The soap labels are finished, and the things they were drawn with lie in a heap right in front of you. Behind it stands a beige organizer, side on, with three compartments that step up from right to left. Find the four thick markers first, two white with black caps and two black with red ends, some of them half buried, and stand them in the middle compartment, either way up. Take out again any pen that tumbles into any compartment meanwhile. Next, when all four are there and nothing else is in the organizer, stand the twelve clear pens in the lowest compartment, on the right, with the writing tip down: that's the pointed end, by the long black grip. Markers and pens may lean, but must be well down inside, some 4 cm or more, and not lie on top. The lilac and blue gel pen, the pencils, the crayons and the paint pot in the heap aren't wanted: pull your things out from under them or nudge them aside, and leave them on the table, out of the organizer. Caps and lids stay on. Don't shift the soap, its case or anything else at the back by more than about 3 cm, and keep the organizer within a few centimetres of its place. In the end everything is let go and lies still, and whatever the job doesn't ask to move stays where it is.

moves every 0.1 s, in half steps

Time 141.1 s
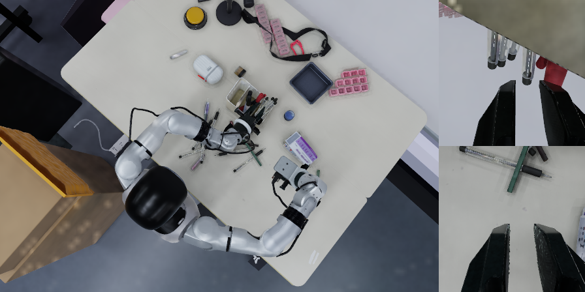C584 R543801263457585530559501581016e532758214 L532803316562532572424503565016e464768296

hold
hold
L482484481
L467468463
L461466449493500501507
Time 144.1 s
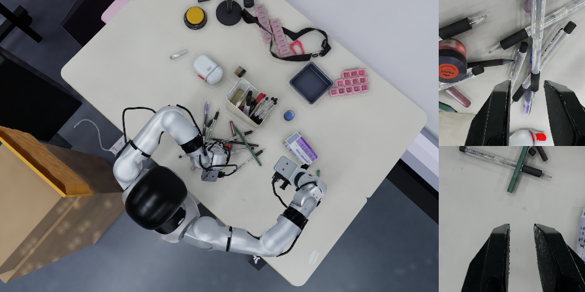C584 R543801263457585530559501581016e532758214 L488813282483595528403479512022e465751295

L482520494511494514500
L486516499513492510500
L487514497515494511500e524496467
L488512502512494508500e520492471
L491508502506494508500
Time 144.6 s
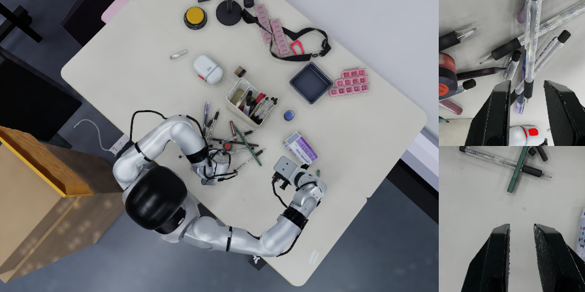C584 R543801263457585530559501581016e532758214 L486817280476590537405471508022e471751288

L490506503501494504500
L493502501
L494500499
L494500499
L494500499
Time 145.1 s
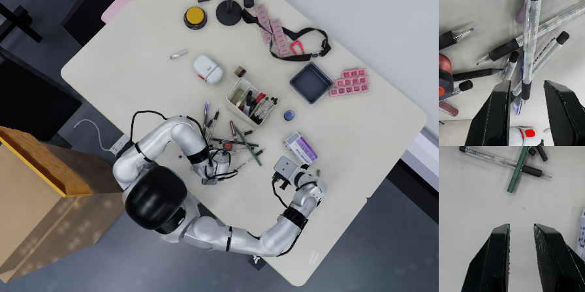C584 R543801263457585530559501581016e532758214 L485817281475589537405471507022e471751287

L494500499
L494500499
hold
hold
hold
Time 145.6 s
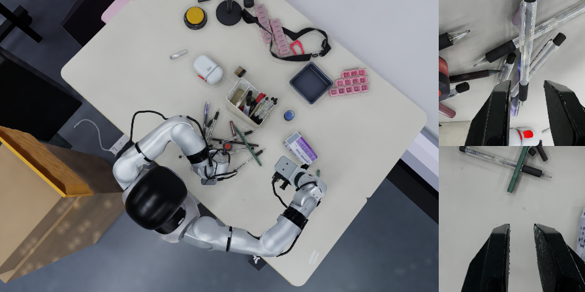C584 R543801263457585530559501581016e532758214 L485817281474589537405470506022e471752288

hold
L492522499
L485544497500498500500
L483554498
L484550500
L491538502
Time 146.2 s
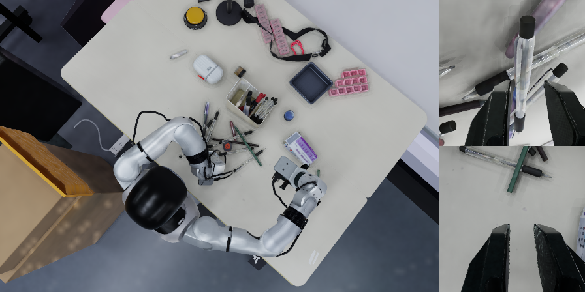C584 R543801263457585530559501581016e532758214 L481826280472589536405469505022e472757288

L494532502
L498518501
L500510500
L502504499
L503504497
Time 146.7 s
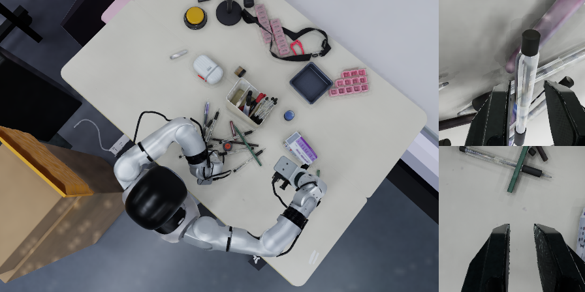C584 R543801263457585530559501581016e532758214 L480829281473589536405469504022e472760288

L502502496500502500477
L502502496500502500477
L500502497500502500491
L500502500500500500492
L500502500500500500492
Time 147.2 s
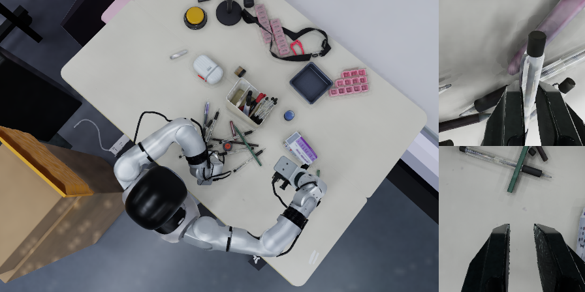C584 R543801263457585530559501581016e532758214 L480829280473589537405469505009e472759288

L500502500500500500492
L500484500
L500466500
L499436498
L496418495
L495442494
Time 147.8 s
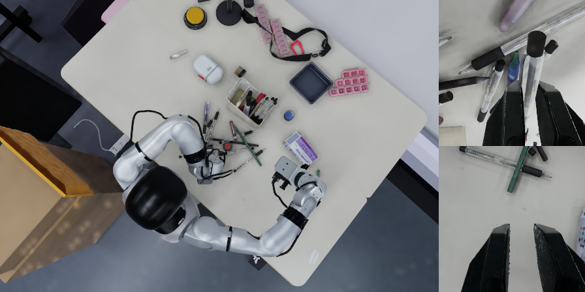C584 R543801263457585530559501581016e532758214 L481818281475589538404471504009e471752288

L495476491
L495496494
L499496498
L499496498
L499496498
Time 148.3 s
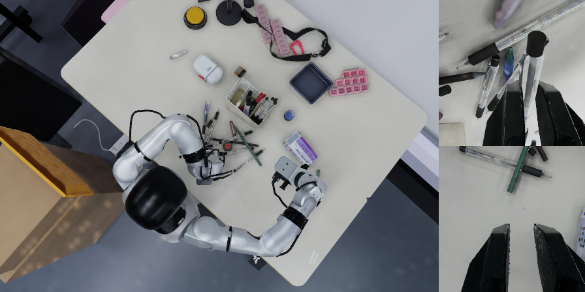C584 R543801263457585530559501581016e532758214 L481817281474589537405470505009e470751289

hold
hold
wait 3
L516492494495488488492
L534484490491476479492
L547478487487468472492
